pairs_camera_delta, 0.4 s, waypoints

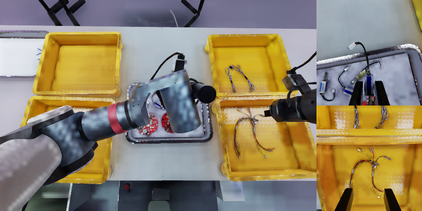R 388 27 478, -2 18 98, 100 -1 2, 45. L 59 -59 547, 7 -19 98, 99 16 -3, 15. Camera 611, 1 -29 -96

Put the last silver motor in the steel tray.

L: position x=+64 y=+50 z=+41 rotation rx=-0.2 ry=+0.1 rz=+0.4 grip=-15
